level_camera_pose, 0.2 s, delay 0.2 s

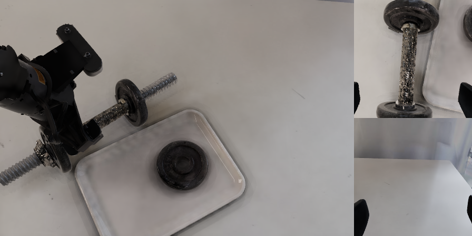R 294 449 62, 16 14 98, 99 -8 -14, 100. L -157 506 291, 19 94 30, 63 12 -77, 100. Camera 647, 0 88 48, 100 0 0
R574612266516514598599492486100 L461626323519594530563512423100

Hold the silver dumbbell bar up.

L464626324520594528560511421100
